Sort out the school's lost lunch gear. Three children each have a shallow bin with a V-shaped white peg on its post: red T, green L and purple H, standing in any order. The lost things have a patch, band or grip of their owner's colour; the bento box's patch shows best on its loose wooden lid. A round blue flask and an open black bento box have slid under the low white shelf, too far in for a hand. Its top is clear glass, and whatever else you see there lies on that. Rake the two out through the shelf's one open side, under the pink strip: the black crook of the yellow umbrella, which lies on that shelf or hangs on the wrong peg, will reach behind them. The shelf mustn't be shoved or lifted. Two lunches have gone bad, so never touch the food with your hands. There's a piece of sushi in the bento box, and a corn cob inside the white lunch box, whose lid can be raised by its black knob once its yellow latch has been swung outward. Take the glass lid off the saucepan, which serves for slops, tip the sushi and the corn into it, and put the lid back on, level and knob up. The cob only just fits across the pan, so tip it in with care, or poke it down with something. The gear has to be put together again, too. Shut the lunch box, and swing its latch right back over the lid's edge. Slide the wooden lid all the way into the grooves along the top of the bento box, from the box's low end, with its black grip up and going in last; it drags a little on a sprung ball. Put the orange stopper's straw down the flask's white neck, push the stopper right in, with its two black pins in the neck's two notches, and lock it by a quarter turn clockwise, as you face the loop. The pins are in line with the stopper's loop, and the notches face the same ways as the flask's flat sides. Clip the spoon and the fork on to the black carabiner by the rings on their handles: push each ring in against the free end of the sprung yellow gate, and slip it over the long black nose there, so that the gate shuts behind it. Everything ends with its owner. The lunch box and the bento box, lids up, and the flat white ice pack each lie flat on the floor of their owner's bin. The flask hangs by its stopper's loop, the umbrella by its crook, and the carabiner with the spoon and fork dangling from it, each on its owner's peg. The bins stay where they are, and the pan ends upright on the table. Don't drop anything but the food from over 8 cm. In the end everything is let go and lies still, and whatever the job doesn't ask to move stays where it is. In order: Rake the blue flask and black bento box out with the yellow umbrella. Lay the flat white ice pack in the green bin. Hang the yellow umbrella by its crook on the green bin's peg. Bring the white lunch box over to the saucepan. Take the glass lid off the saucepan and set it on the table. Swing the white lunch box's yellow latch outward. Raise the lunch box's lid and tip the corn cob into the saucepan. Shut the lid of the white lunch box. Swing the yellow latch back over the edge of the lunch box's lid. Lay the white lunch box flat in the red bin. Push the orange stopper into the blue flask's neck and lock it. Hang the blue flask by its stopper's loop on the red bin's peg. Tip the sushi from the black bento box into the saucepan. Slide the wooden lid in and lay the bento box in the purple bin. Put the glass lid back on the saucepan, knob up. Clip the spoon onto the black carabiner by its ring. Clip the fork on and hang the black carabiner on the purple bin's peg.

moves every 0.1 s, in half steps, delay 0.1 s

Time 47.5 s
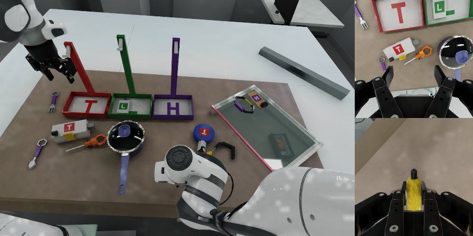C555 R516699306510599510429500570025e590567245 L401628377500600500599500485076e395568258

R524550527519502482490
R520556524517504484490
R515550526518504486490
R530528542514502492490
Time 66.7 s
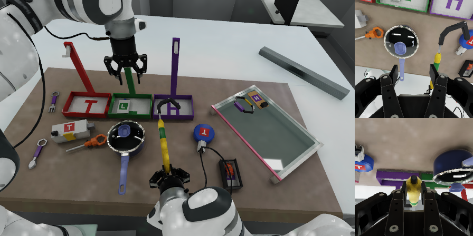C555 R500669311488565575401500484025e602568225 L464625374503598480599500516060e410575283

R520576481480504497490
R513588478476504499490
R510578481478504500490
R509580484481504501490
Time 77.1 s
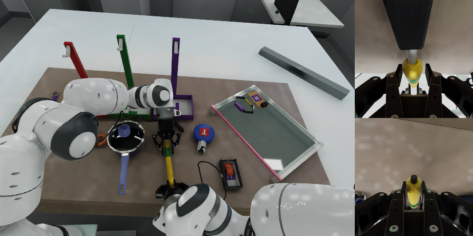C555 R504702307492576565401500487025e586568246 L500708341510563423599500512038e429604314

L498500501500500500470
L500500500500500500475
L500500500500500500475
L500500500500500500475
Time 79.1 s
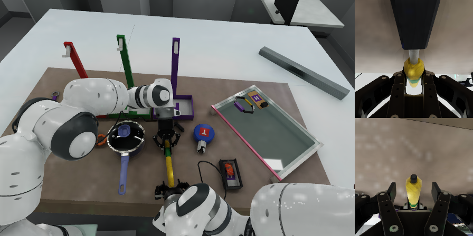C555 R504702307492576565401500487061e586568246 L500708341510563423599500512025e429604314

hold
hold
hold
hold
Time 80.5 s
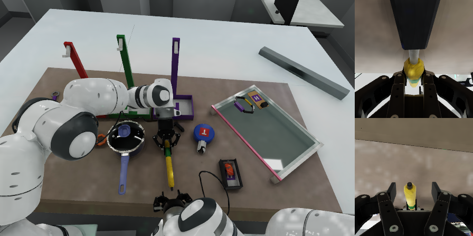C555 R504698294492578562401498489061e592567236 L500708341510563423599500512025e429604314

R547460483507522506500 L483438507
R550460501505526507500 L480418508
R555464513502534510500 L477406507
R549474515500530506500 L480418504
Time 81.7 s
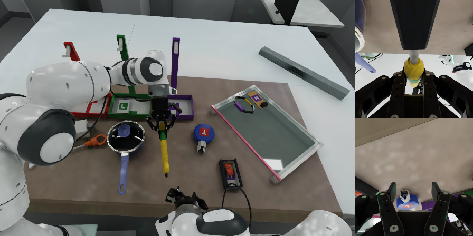C555 R518682293506580559406484531060e611570221 L494675348512568428599495512025e422591305

R542478507503530507500 L470424506517496506490
R546476507503534507500 L467416509522496506490
R539480506502528506500 L468432506517496506490
R539478506503528507500e526506496 L466426507520496507490
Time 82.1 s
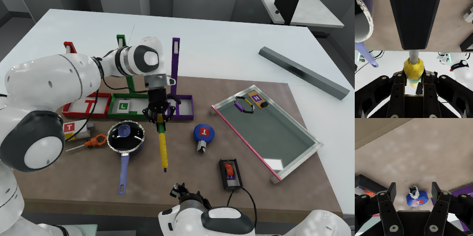C555 R522679294510581558412481543060e615571219 L492664350513573433599493513025e420586300

R539476506501530508500e527506498 L467422509520496507490
R542474507501534508500 L466414512522496506490
R535478506502528506500 L470430510517496506490
R533476508502528506500 L468426513520496507490
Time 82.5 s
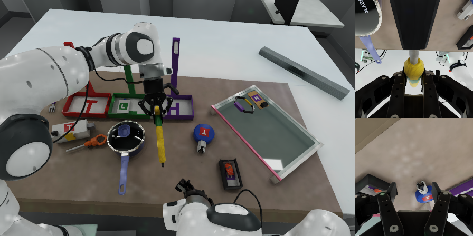C555 R526675295513582555419477554060e618572218 L490653352514578439599492513025e417582295

R533474508500532506500 L465424516522496506490
R537472511500536506500 L465416520524496506490
R530476512501528504500 L469434514520496507490
R529476519500532506500 L461434522528494506490
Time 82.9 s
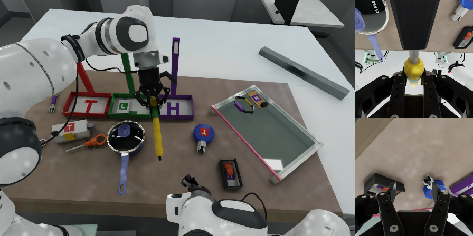C555 R529672296516584552427474564060e621573217 L487642354515583446599490513025e415579291

R531476524501538508500 L454436529536494505490
R529478525500538506500 L457448528534494504490
R528476532499542509500 L451452535541492501490
R526476537499546509500 L445462539548494500490
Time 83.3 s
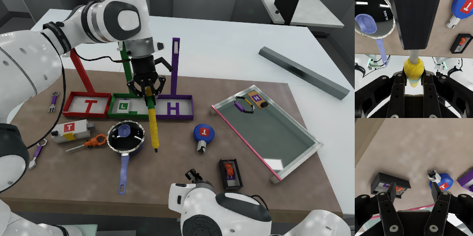C555 R532669298519585549438472573060e621574216 L483633359516589458598489513025e412576286

R523476542498550512500 L436476545554494500490
R520480544497550510500 L428486542556496499490
R516484545497552510500 L425494534556496499490
R513486549496554510500 L426502530554496500490
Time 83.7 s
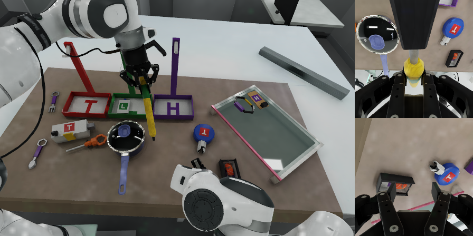C555 R534665304521588544457468584060e619574215 L477628368518596481598484514025e409572277

R509490550493556509500 L425508528554496500490
R506494553491558510500 L424512530556496501490
R504496554491558510500 L422516531556498501490
R503496555489558511500 L420520532558498500490
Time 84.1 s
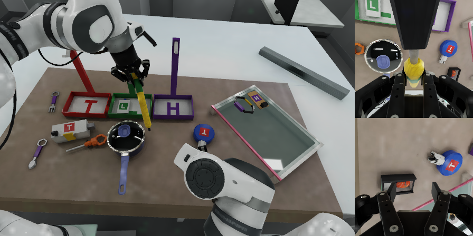C555 R536661310522590537481467592060e615572216 L470628377520598506597479513025e404569265

R503496555489558511500 L419526530558498500490
R504496554489558511500 L421534529558498500490
R505496556488558509500 L421546528559496502490
R505496556488558509500 L422556525559496502490
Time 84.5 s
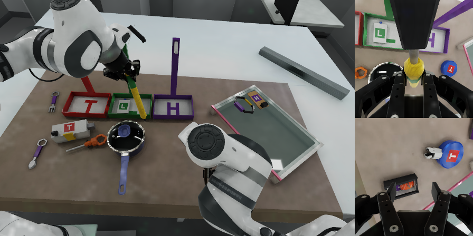C555 R536658317521594528508469595060e610570220 L462631386522592532596474510025e400568255

R504496554488556509500 L426566521556498501490
R504498552488556509500 L431572517553498503490
R504504542491544504500 L446554504540500503490
R504504542491544504500 L450550509538500504490
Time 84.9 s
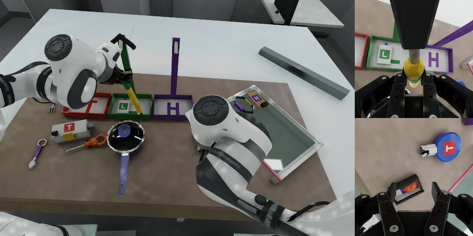C555 R537655324519596520533474591060e606569225 L453641393521580555595470506025e399568250

R504504543490548506500 L456548520538500502490
R505506535491540504500 L467534515531502503490
R508504542489544504500 L478538532522502502490
R507504545490548506500 L490534549516502502490
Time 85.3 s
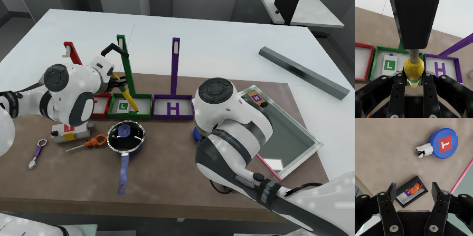C555 R537653329515598516550479584060e603568228 L447648397520571567595470503025e400568253

R507500551488554509500 L497522562514502503490
R507500555487556510500 L502518570510502503490
R508500557487556510500 L507506562509502501490
R506502558487556510500 L511498549506502500490
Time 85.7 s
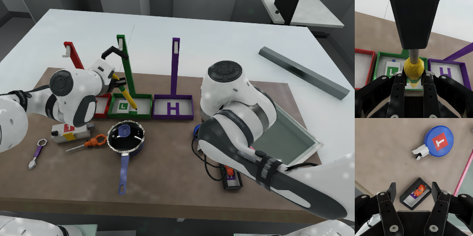C555 R538650335510599511568486572060e601567232 L444654404519569570596472502025e402568260

R505508545487544505500 L513492532506502498490
R505510539486540503500 L511490517506502498490
R505512535488536503500 L509488507506502498490
R506512532488534503500 L508488503506502500490
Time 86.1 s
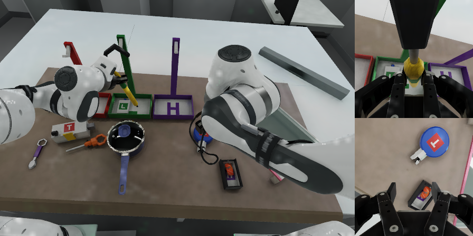C555 R538647341504600507581493558060e600566236 L445655408519569570596471502025e403569266

R507514527489530500500 L507488501506502500490
R508516525489528500500 L507488501506502500490
R505516524489526500500 L506490500
R506516526489526500500 L504494499
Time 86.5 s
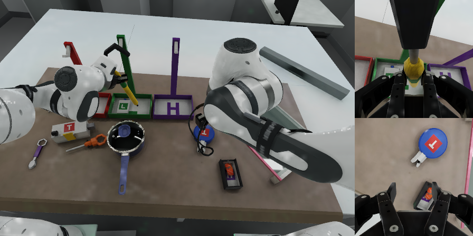C555 R538646344500600505587497548060e599566238 L445654409520568571596471500025e403569266

R507518523488522498500
R508520520488520496500
R507522519488520496500
R506522515490516496500
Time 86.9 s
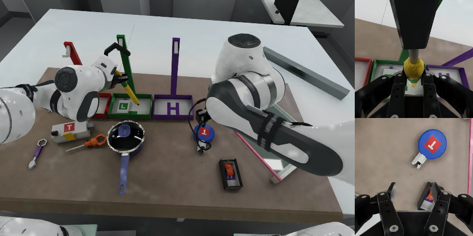C555 R538645346498600504591500543060e599566239 L446653409520567571596471500025e403569266

R505524513490514496500 L499502496
R506524510489512494500 L497502497
R507524508491510493500 L497502497
R508524510491510493500 L497502497
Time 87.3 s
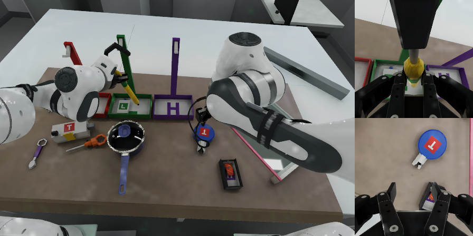C555 R538645346497600504591501540060e599566240 L446653409520567572596471500025e403569266

R508524510491510493500
R506522510491508495500
R504516509494506496500
R501510508
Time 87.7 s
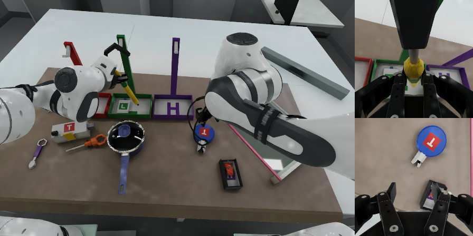C555 R539647347499600500593501537060e598566243 L446653409520567571596471500025e403569266

hold
R501496497
R504494494
R505494496
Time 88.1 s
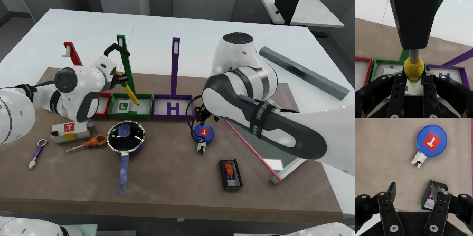C555 R538648348499600498593501536060e597566245 L446653409520567571596471500025e403569266

R507496497
R509496496
R509496496
R509498496
R507500495
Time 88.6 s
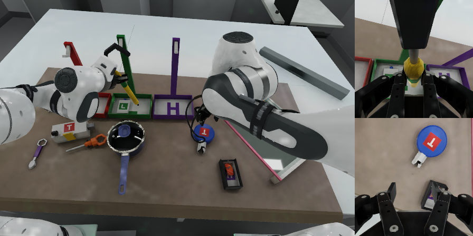C555 R538647348499600499593501536060e597566245 L446653409520567571596471500025e403569266

R505502496
R505506496
R503506497
R501506497
